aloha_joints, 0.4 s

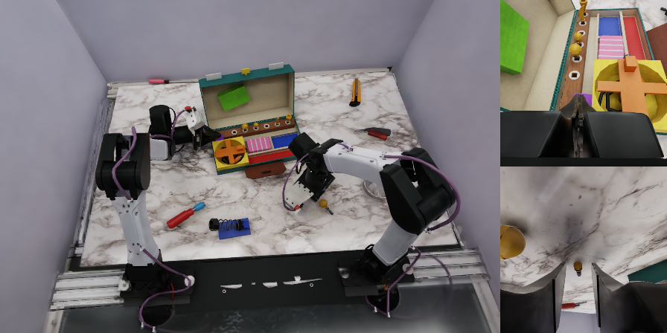R joints 31 99 56 -45 5 -106, 283 -187 20, 7 -5 -100, 69 73 1, 34. L joints -2 124 65 35 71 28, 457 135 60, 25 -96 -15, -97 -25 -8, 0. Camera -127 40 890, 48 -1 -88, -5 -100 -2
[-0.036, 2.172, 1.130, 0.611, 1.236, 0.492, 0.00, 0.545, 1.722, 0.985, -0.780, 0.091, -1.844, 0.38]

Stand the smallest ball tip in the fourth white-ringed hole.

[-0.036, 2.185, 1.131, 0.549, 1.218, 0.487, 0.00, 0.544, 1.734, 0.980, -0.775, 0.089, -1.840, 0.39]
